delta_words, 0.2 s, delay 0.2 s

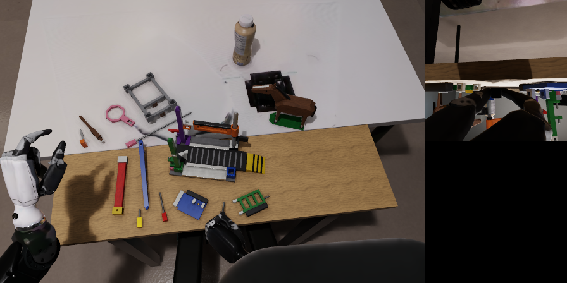R 25 859 204, 6 51 86, -100 0 7, 11, tips -1 98 169, -1 133 177, -14 100 120, -32 100 120, -50 102 118. L -300 550 281, 54 -2 84, -53 -79 32, 25, tips -1 100 164, -4 143 174, 7 102 116, 26 106 115, 44 111 111. Camera 872, 0 90 45, 100 0 0

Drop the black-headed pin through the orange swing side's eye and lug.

R right 2 up 28 away 4 tipaway 0 close 11r500500500 L right 0 open 6i500499500
